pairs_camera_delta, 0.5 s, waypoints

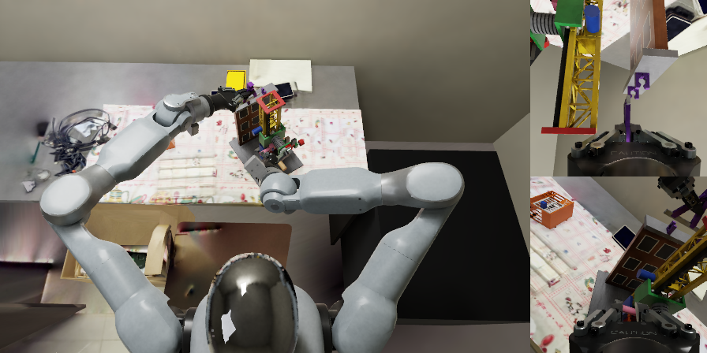R -19 -71 1103, -17 -39 91, 73 -67 -15, 18. L -44 -281 1098, 74 -38 56, -62 -70 34, 6. Camera 1221, 0 -43 -90

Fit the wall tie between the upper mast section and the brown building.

R: position x=+0 y=+1 z=-1 rotation rx=+0.0 ry=+0.1 rz=-0.3 grip=+1 | L: position x=+10 y=-22 z=+13 rotation rx=+2.4 ry=+4.0 rz=+1.7 grip=-6
